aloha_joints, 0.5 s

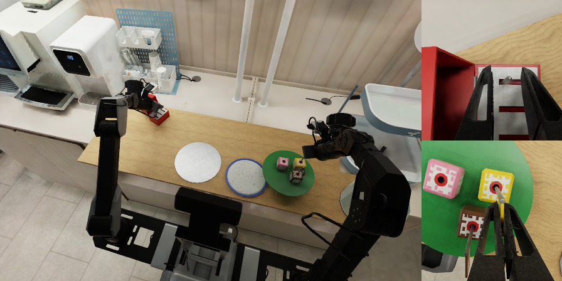R joints 5 116 -90 43 6 -15, 410 -279 217, 40 15 -91, 35 -94 0, 2. L joints 14 155 -115 13 -26 26, 593 406 109, 66 -26 -70, -37 -93 0, 21. Camera -95 -41 904, 56 15 -82, 26 -97 0
[0.247, 2.697, -2.003, 0.230, -0.447, 0.450, 0.23, 0.092, 2.027, -1.566, 0.749, 0.103, -0.267, 0.02]

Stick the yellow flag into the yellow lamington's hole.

[0.248, 2.698, -2.012, 0.240, -0.450, 0.451, 0.24, 0.091, 2.034, -1.510, 0.693, 0.104, -0.265, 0.00]
